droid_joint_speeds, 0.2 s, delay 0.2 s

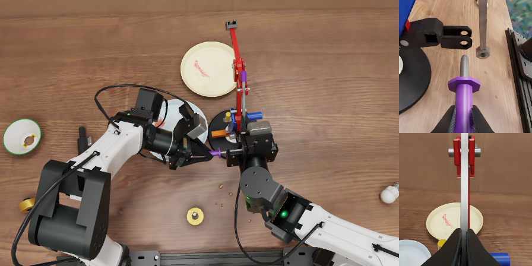R joints 54 73 25 34 48 10, 298 -54 219, 99 9 -14, 9 -100 0, 5. L joints -15 100 53 -35 64 47, 251 27 121, -17 -89 -43, -87 -8 50, 12. Camera 36 40 917, 32 1 -95, -2 -100 -1

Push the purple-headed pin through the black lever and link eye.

[-0.06, 0.29, -0.20, 0.91, -0.02, -0.33, 1.00, 0.00, 0.00, -0.01, 0.01, 0.00, -0.01, 1.00]
